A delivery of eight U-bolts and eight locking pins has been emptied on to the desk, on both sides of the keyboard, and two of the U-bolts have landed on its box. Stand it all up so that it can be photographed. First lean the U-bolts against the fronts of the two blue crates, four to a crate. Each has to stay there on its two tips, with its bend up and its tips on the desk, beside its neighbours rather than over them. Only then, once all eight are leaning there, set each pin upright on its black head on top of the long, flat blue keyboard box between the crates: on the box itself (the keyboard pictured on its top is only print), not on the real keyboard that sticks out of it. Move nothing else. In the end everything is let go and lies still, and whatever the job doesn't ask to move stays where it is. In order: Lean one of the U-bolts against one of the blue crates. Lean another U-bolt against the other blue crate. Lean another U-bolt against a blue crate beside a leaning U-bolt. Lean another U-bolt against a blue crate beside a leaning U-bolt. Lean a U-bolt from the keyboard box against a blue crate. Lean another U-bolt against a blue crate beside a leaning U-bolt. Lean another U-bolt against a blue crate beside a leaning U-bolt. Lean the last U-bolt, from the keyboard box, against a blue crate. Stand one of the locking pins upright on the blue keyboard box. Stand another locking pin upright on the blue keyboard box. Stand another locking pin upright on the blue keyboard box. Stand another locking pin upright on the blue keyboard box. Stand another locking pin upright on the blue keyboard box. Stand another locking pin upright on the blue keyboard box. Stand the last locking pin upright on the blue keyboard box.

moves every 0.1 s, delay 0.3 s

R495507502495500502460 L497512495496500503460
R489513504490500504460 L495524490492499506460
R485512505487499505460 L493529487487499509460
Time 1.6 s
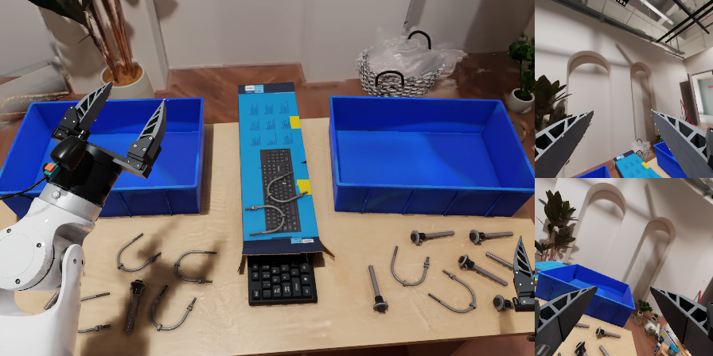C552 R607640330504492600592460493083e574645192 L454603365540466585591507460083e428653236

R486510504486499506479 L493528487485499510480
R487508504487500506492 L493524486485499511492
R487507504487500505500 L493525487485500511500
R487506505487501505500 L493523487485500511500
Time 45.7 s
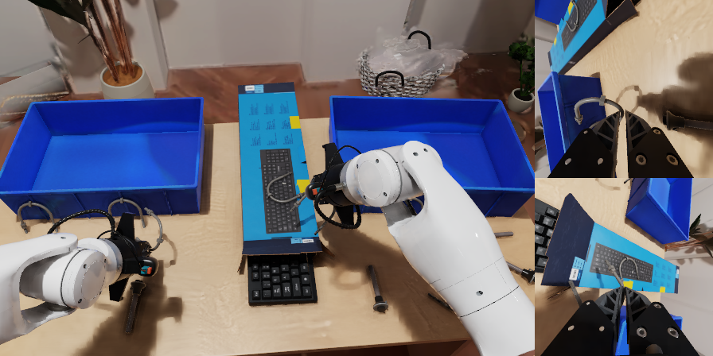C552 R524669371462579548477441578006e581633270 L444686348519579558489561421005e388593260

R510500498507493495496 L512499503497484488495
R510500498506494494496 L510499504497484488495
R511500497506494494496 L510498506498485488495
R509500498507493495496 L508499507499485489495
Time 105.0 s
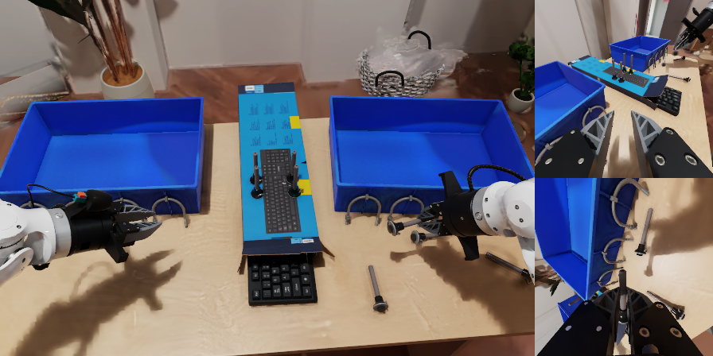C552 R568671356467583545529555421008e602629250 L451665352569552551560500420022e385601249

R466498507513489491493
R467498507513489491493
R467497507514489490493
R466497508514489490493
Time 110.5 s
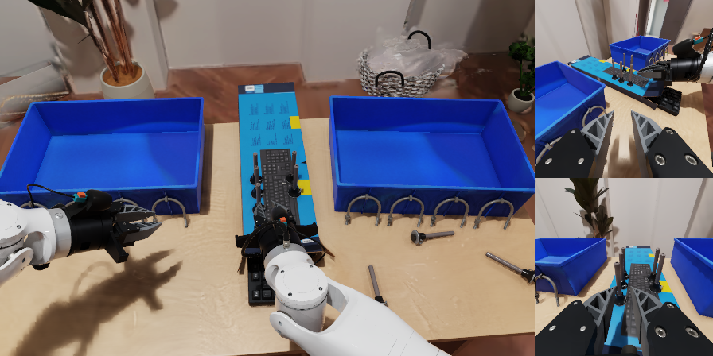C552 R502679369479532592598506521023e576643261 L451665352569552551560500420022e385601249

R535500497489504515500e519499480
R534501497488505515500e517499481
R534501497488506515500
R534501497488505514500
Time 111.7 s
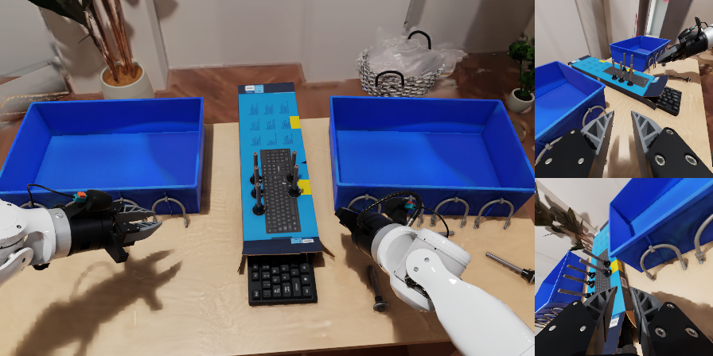C552 R538680364467558574576563485023e597637247 L451665352569552551560500420022e385601249

R536503500486509511500
R537501501487509511500
R535501500487509511500
R536502500486510510500
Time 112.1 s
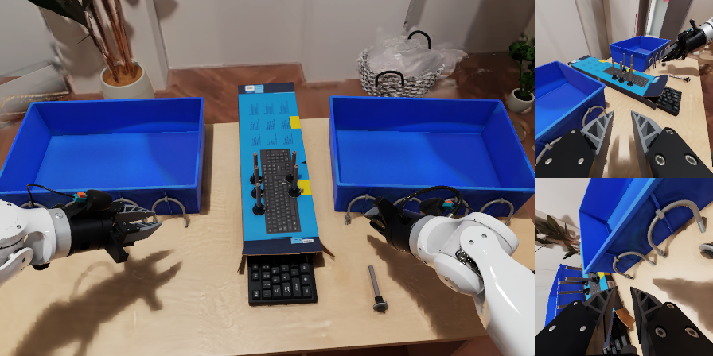C552 R551681362463566565561570463023e598636245 L451665352569552551560500420022e385601249

R535501500486509510500
R536501501486509510500
R536502501486510510500e496496514
R534502501486511509500e495496516
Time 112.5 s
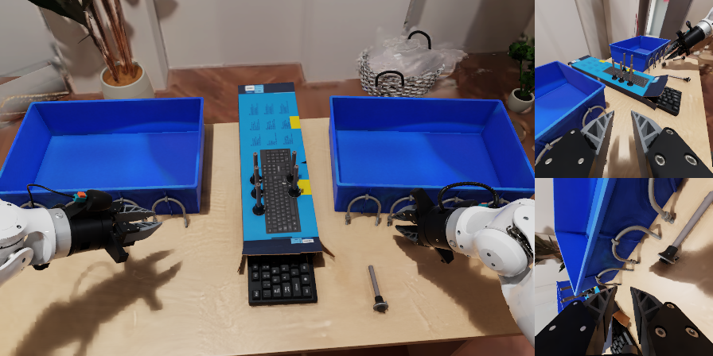C552 R564682361459572556544569442023e599633248 L451665352569552551560500420022e385601249

R520501501492507506500
R517501502494505505500
R518503500492505505500
R520503501492506505500
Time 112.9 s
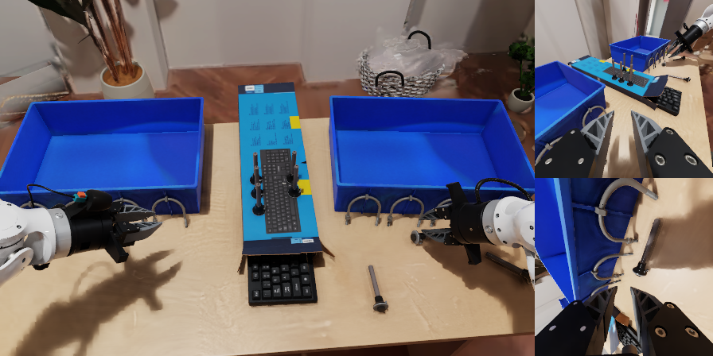C552 R576683361456577547527561425023e599631253 L451665352569552551560500420022e385601249

R514502500494504504500
R509506500495503502500
R506507501496502502500
R504508501497502502500
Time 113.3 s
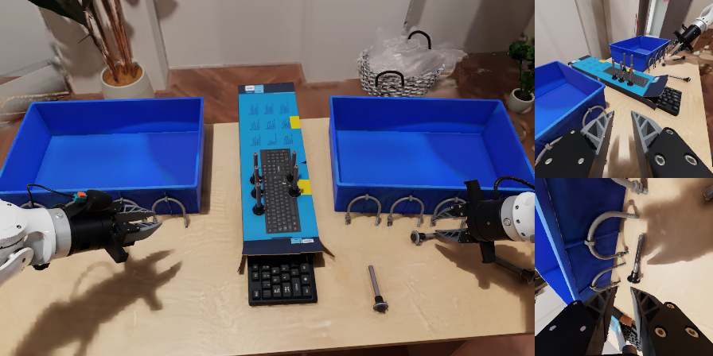C552 R583684361454578542518554418023e598629258 L451665352569552551560500420022e385601249

R505507501498502501500
R504507501498502501500
R504507501497502501500
R504506501
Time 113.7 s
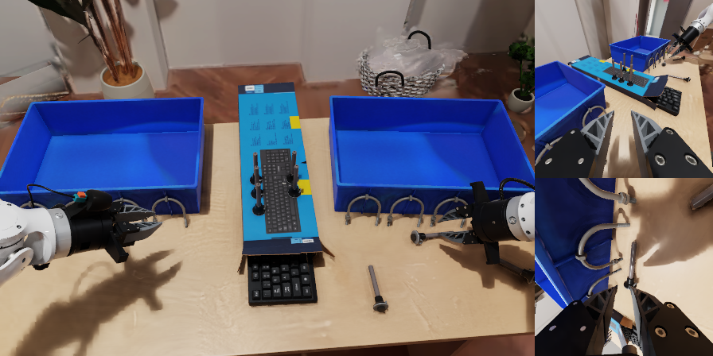C552 R586687361453579539514551415023e597628261 L451665352569552551560500420022e385601249

R502503501
hold
hold
hold
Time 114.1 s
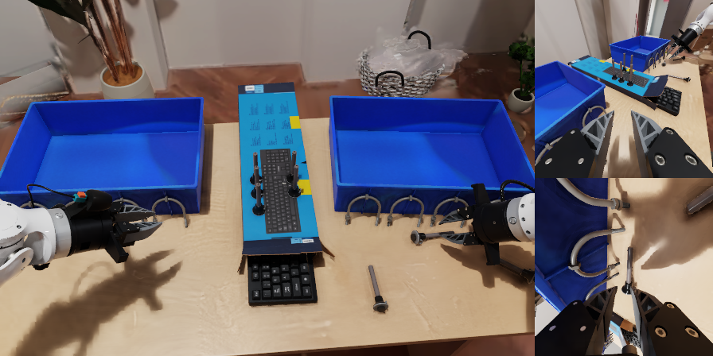C552 R587689362453580538512548413023e595628263 L451665352569552551560500420022e385601249

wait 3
R498508501
R497514503
R495515502
R497508502
R498507501
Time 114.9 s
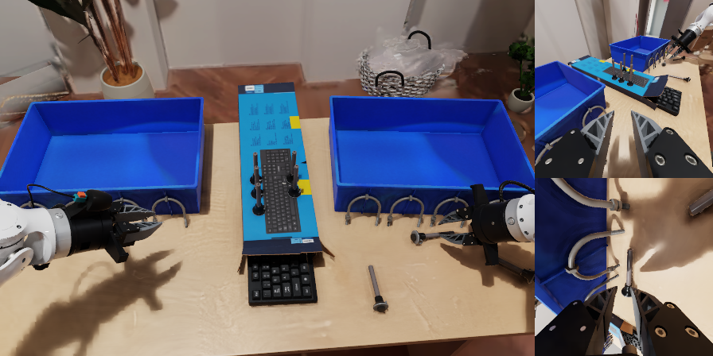C552 R587691362453580538512548413023e595628264 L451665352569552551560500420022e385601249

R499507502
R498508501
R498505501
R498505501
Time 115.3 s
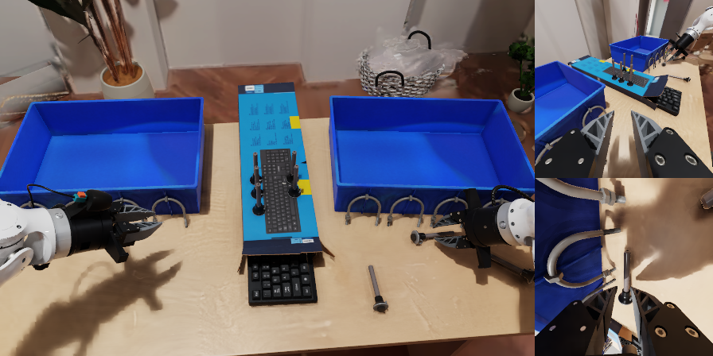C552 R586695363453580538512548413023e593628266 L451665352569552551560500420022e385601249

R499506501
R499505501
R499504500
R499502500500501501477
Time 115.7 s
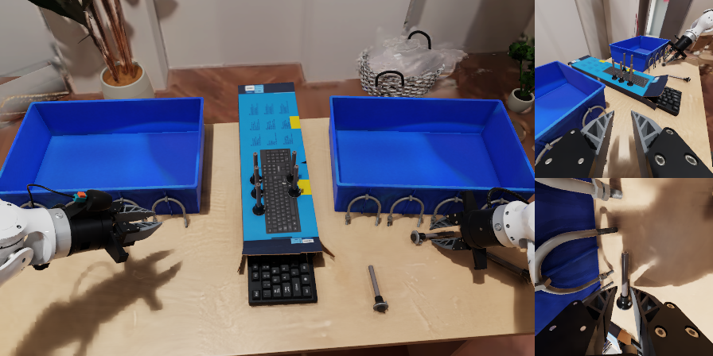C552 R585697364453580538512548413023e592628267 L451665352569552551560500420022e385601249

R500501500500501501477
R500501499500500500489
R500500499500500500493
R500500499500500500493
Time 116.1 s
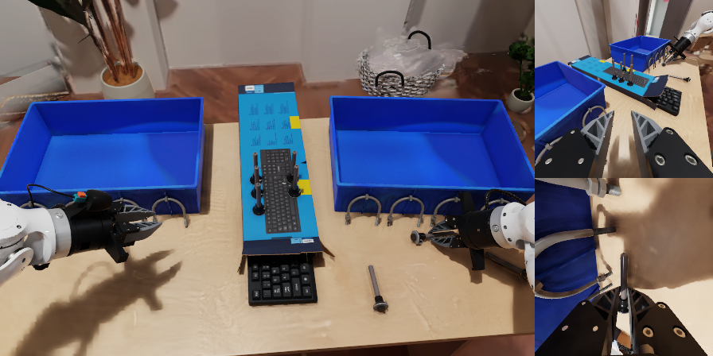C552 R585698364453580538511548413010e591628268 L451665352569552551560500420022e385601249

R500501500500500500493
R500501500
hold
hold
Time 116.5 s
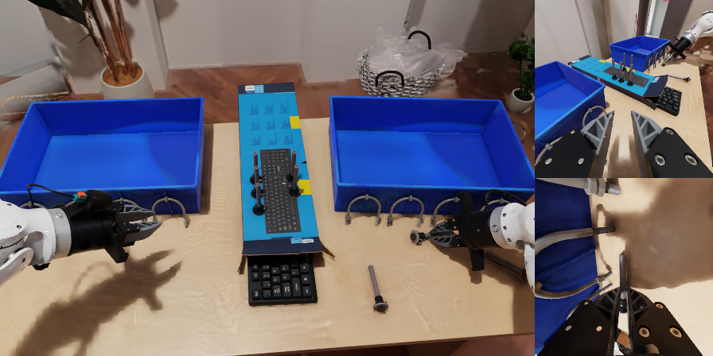C552 R585698364453579539511549413008e591628267 L451665352569552551560500420022e385601249

hold
R500488494501499500493
R500476489502497499493
R496467492509492497493
R489466496514488496493
R485471499515487495493
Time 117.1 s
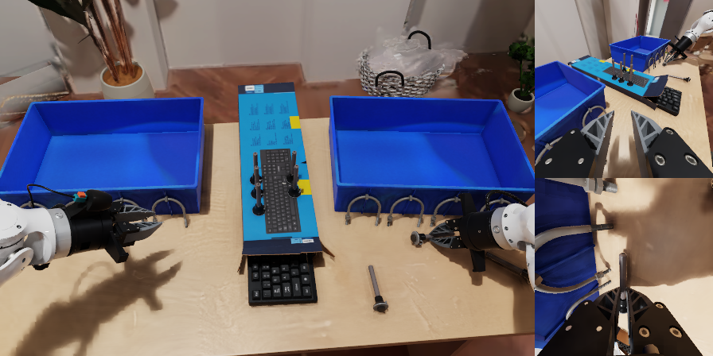C552 R585696362453580538512548413008e593629265 L451665352569552551560500420022e385601249

R484474502515488494493
R480479504515488494493
R478482504515487494493
R475486504515488494493
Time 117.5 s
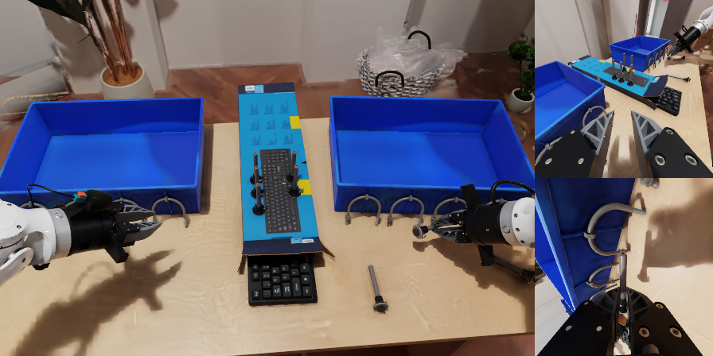C552 R581684361452575545528562426008e598630256 L451665352569552551560500420022e385601249

R475488504515488493493
R473490503514488493493
R471491503514489493493
R470493502515489493493
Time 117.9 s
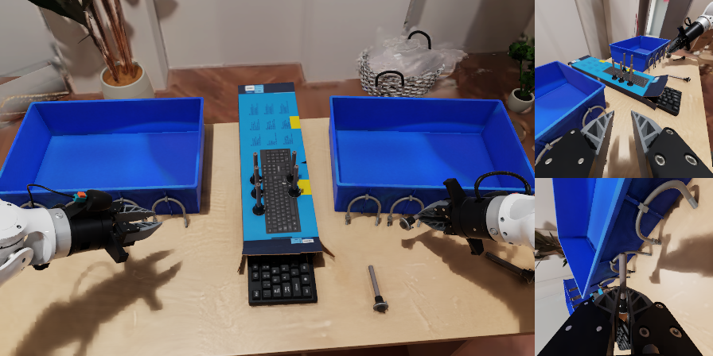C552 R572678363451570552546572447008e600631252 L451665352569552551560500420022e385601249

R469494502515488493493e504498495
R470495502514489492493e506495497
R472496502514489491493
R470494503515489492493
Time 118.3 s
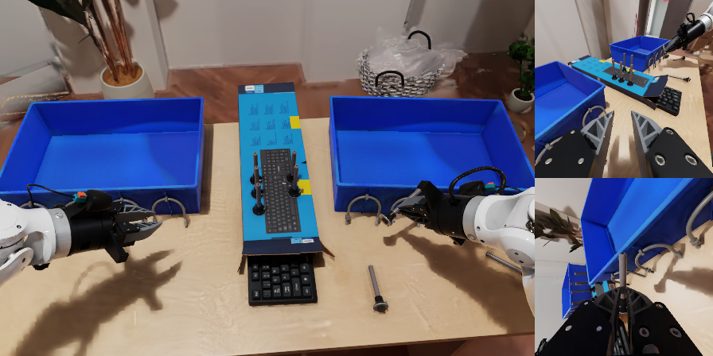C552 R562675364449563559560575471008e599633249 L451665352569552551560500420022e385601249

R471496502515490492493
R470497502515491492493
R470497502515491491493
R469497502515491491493
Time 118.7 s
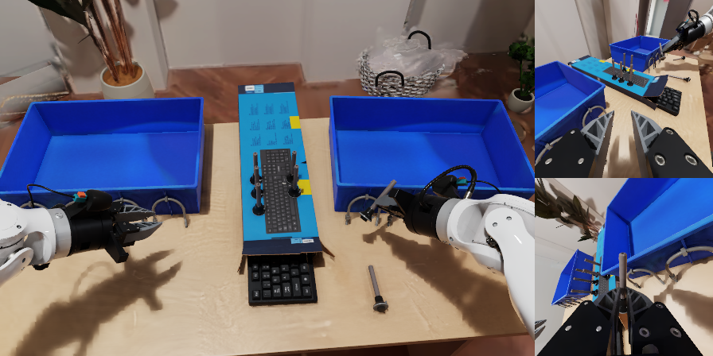C552 R551673366448557564572569497008e600633248 L451665352569552551560500420022e385601249

R469496503514491491493
R469496504515491491493
R470495505515492490493
R470498505515492490493
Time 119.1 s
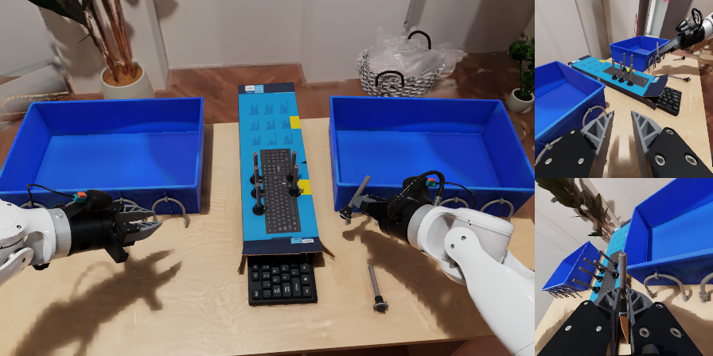C552 R540673368448550569580556520008e598634249 L451665352569552551560500420022e385601249

R469496506516492490493
R472501508515493490493
R473502510514493490493
R476507514514494489493
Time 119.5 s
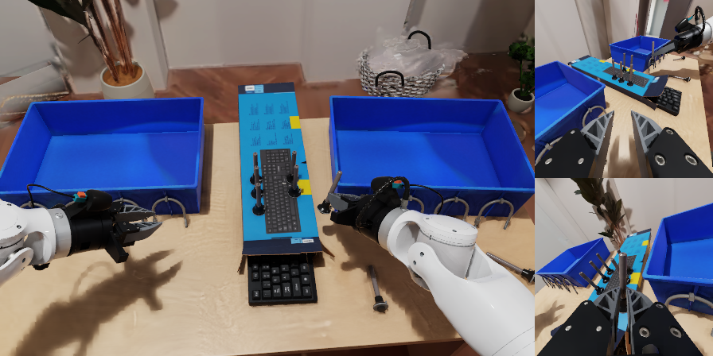C552 R529672370447542574584537540008e596635252 L451665352569552551560500420022e385601249

R480509515514495490493
R487508509508497494493
R493510505505498496493
R496511504505498497493
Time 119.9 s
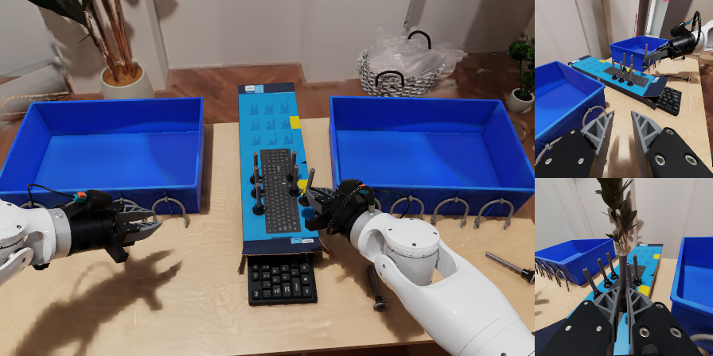C552 R519674375446534577584513552008e591637256 L451665352569552551560500420022e385601249

R496513502504499497493
R497510502503499497493e492506500
R497506502
R499505501
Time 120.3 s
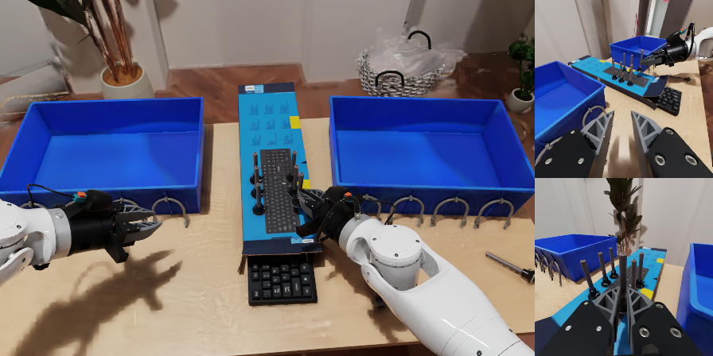C552 R516679377446531578583503556008e587638259 L451665352569552551560500420022e385601249

R500505501
R500506500
R500508500
R499506499
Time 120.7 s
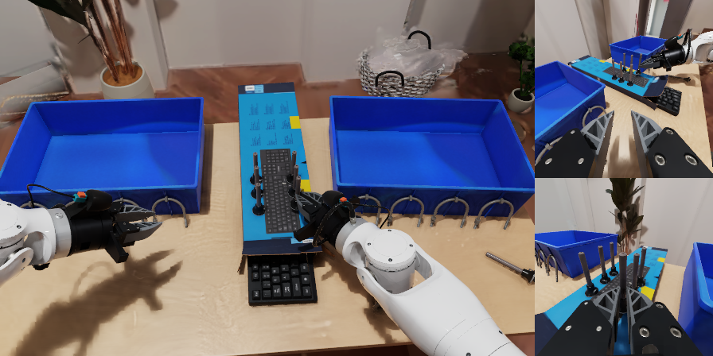C552 R516682378446531579583500556008e585640259 L451665352569552551560500420022e385601249

R499503499
hold
hold
hold
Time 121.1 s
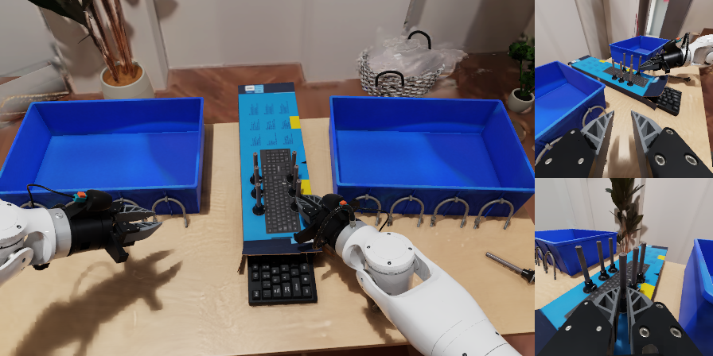C552 R516684378446531579583500556008e584640259 L451665352569552551560500420022e385601249

hold
hold
hold
R499500500501500500516
R499500500501500500516
R500501500500500500513
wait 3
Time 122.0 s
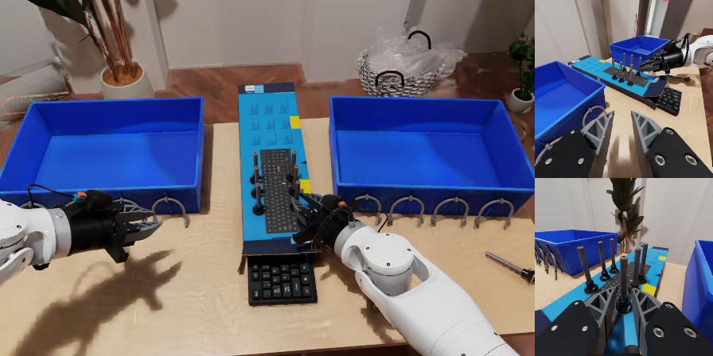C552 R515684378446530579582500557022e584640259 L451665352569552551560500420022e385601249

hold
R508495491
R516490481
R527490481497501496500
R531493484494501492500
R528492489495500493500
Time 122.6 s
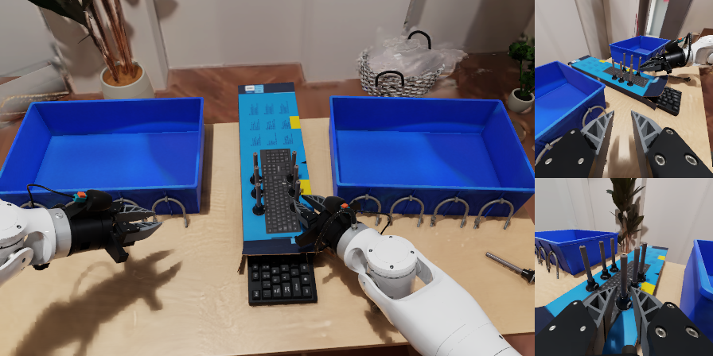C552 R518683375446530579582500557023e587639257 L451665352569552551560500420022e385601249

R528495490494500491500
R532497490491501488500
R522494496494501491500
R522493497495500491500
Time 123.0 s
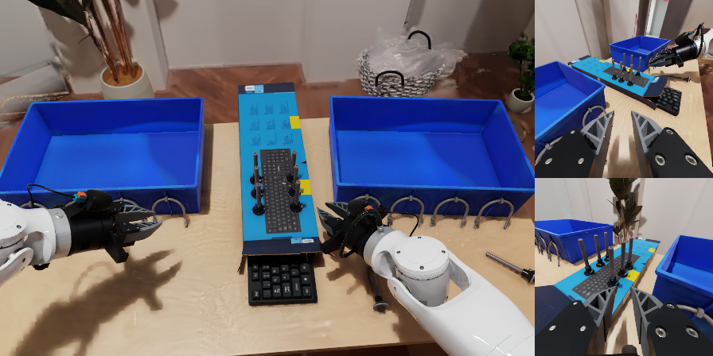C552 R530682369450542576583496556023e596634252 L451665352569552551560500420022e385601249

R528498493491500488500
R522495497494500492500e506492500
R520495497494500492500e505493501
R529499493491500489500
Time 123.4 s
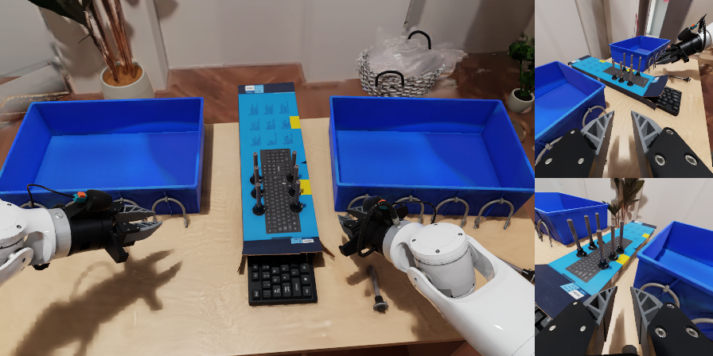C552 R541683365459558570582490556023e602629251 L451665352569552551560500420022e385601249

R522495497495500492500
R522497497494500491500
R529500493490499488500
R524496499494500491500
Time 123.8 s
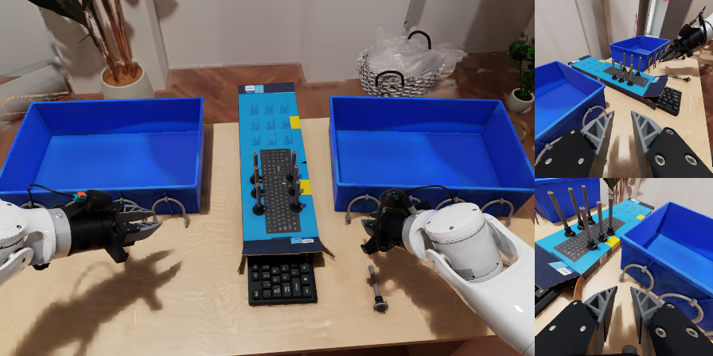C552 R551682363468571563581485557023e605624252 L451665352569552551560500420022e385601249

R525498498494501491500
R530501493490500488500
R524498498494500491500
R524498498494500491500
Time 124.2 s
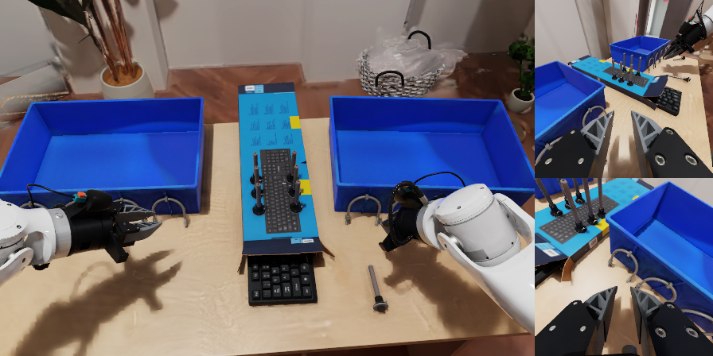C552 R561682361478581554578481559023e606619255 L451665352569552551560500420022e385601249

R531501493490500488500
R525497498494500492500
R524499498493500492500e501482511
R532501494490500488500e501466519
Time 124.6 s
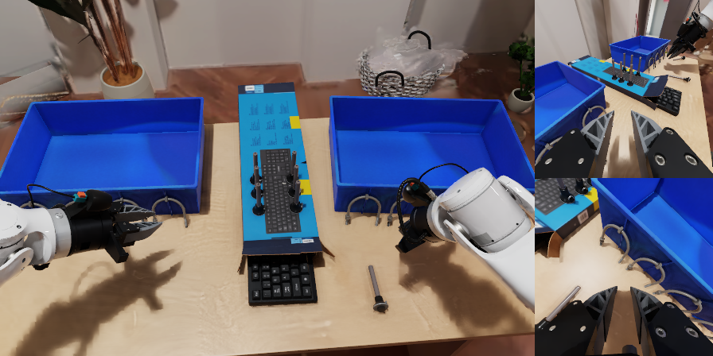C552 R572683358491590543575477562023e607614259 L451665352569552551560500420022e385601249

R526498498493500490500
R528498497493500490500
R532501493490500488500
R525499496493500491500
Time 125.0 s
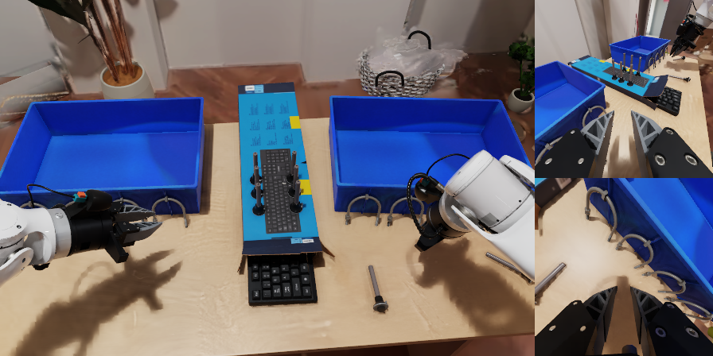C552 R582683356503595533572475565023e607605264 L451665352569552551560500420022e385601249

R526499496492500491500
R532501494489499488500
R524499498493499491500
R524499497493500491500
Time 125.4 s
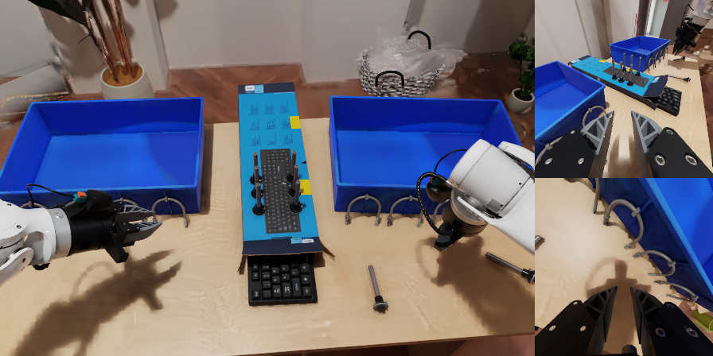C552 R592684353515597521568474568023e605596270 L451665352569552551560500420022e385601249

R531501495490500489500
R524500498493500491500
R521500498494500493500
R521502496493500493500
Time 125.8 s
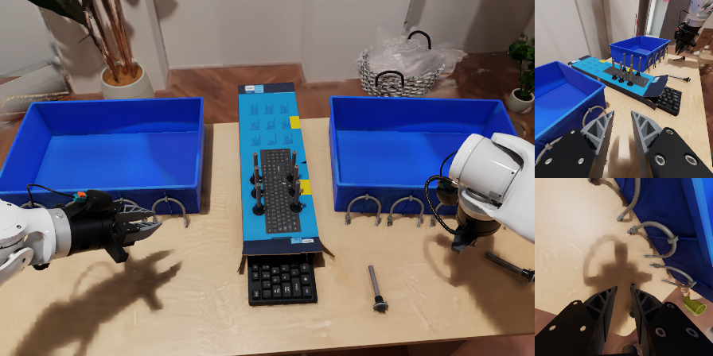C552 R603685351529595508564475572023e601592276 L451665352569552551560500420022e385601249

R522501497494500493500
R517501498496500494500
R513503499497500496500
R508507499497499498500e491501507
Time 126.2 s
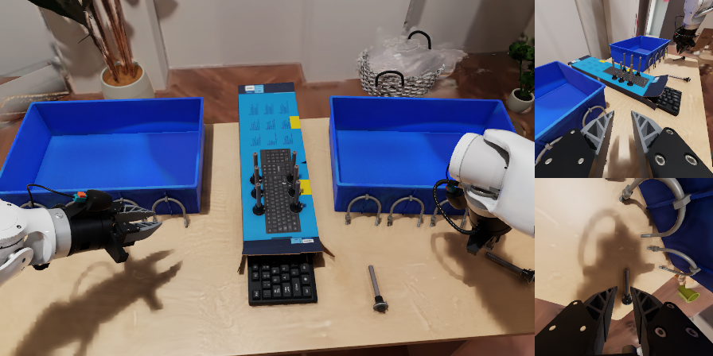C552 R612686349539592498562476575023e595591281 L451665352569552551560500420022e385601249

R507507498e492500506
R507504499499500498500
R506503500499500498500
R504505500499500498500
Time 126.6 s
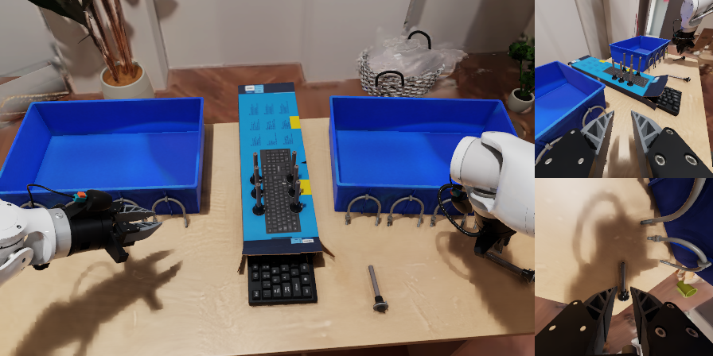C552 R617688348543590494560476576023e592592284 L451665352569552551560500420022e385601249

R505506499498500498500
R503504499
hold
hold
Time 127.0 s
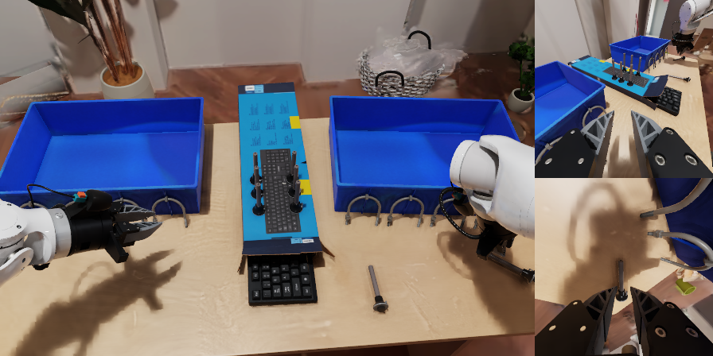C552 R619689348545589493560476577023e590593285 L451665352569552551560500420022e385601249

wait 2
R502508500
R504514499
R503515499
R501508500
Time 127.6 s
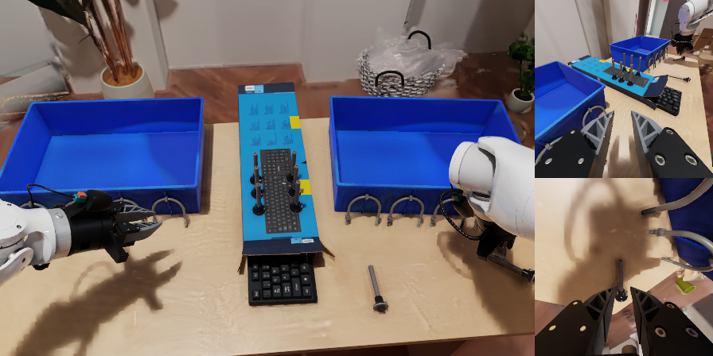C552 R620690348546589492559476577023e589594286 L451665352569552551560500420022e385601249

R500507500
R500507501
R500508500
R500506501
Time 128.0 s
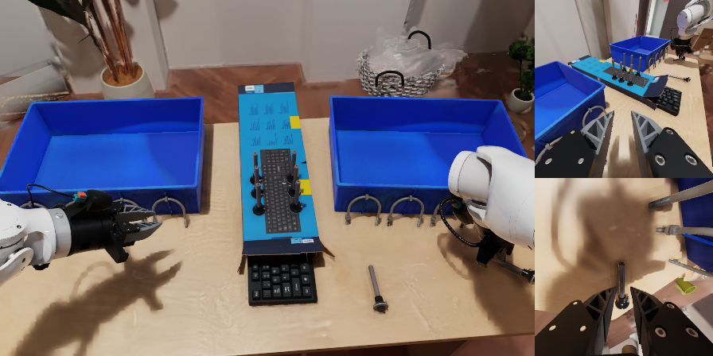C552 R621695347546588492559476577023e587598286 L451665352569552551560500420022e385601249

R500506500
R500506501
R500506501
R500504501
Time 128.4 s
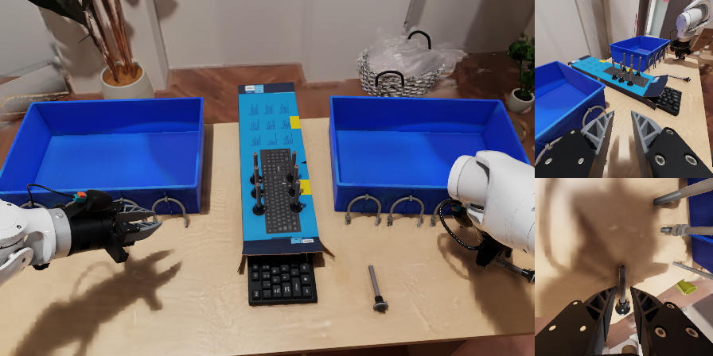C552 R622698347546588492559476577023e586600286 L451665352569552551560500420022e385601249

R499502500501501501477
R499501500501501501477
R499500500500500501489
R498500501500500500493
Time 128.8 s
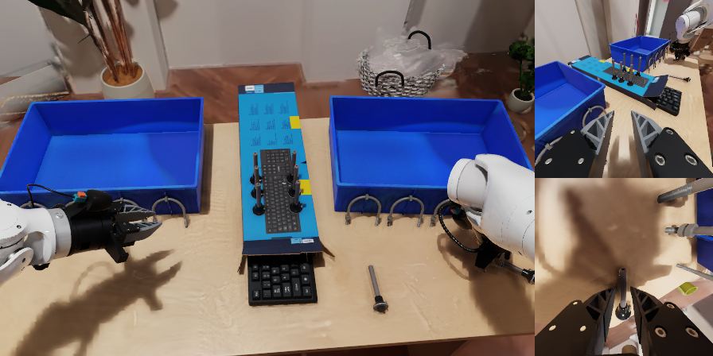C552 R622699347546588492559476577017e585602286 L451665352569552551560500420022e385601249

R498500500500500500493
R499500500500500500493
hold
hold
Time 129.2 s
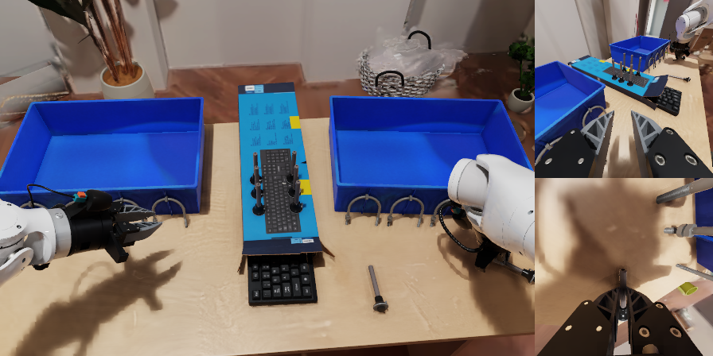C552 R622699347546588492560476577008e585601286 L451665352569552551560500420022e385601249

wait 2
R499487500500500501493
R498473500501500502493
R490460504504499506493
R478456505506498511493
R466458507508497515493
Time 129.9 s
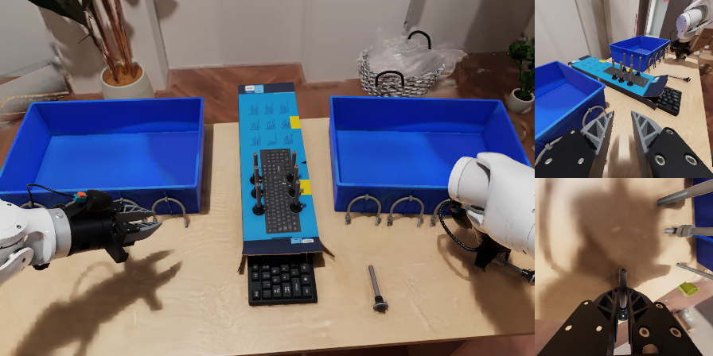C552 R621697347545589492560477577008e588599285 L451665352569552551560500420022e385601249

R458462508509497517493
R459474507508497515493
R463482508508498513493
R465488506507498512493
